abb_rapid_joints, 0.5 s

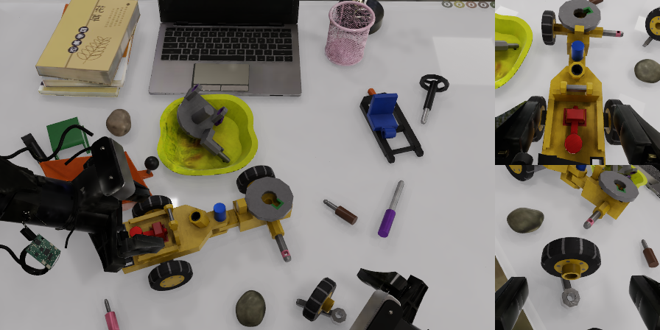R joints -2 75 -4 -54 -46 4, 222 -173 58, 64 54 -55, 75 -59 29, 89. L joints -11 101 -61 -55 51 94, 335 98 114, 22 -66 -72, -95 -32 0, 64. Camera 6 -37 726, 56 -1 -83, -1 -100 0
T_ROB_R: MoveAbsJ [-2.0,75.1,-4.2,-54.3,-46.0,3.6], vmax, fine, tool0;
T_ROB_R: g_MoveTo 89.3;
T_ROB_L: MoveAbsJ [-11.1,101.1,-61.3,-54.9,50.8,94.4], vmax, fine, tool0;
T_ROB_L: g_MoveTo 64.1;

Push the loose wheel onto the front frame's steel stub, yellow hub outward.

T_ROB_R: MoveAbsJ [-2.1,77.2,-4.0,-54.6,-50.3,3.4], vmax, fine, tool0;
T_ROB_R: g_MoveTo 89.5;
T_ROB_L: g_MoveTo 63.6;
